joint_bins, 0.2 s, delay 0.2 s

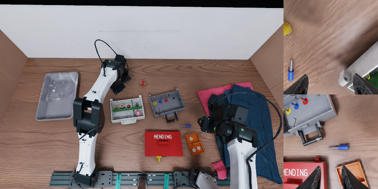R joints -20 64 52 -56 -22 -9, 250 -276 175, 47 23 -85, -6 -96 -29, 22. L joints -16 134 120 -73 -10 34, 463 164 97, 10 16 -98, -73 -66 -18, 49. Camera 41 18 876, 45 -1 -89, 0 -100 1

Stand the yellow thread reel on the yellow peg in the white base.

128 128 128 128 128 128 63 134 131 133 134 134 108 140
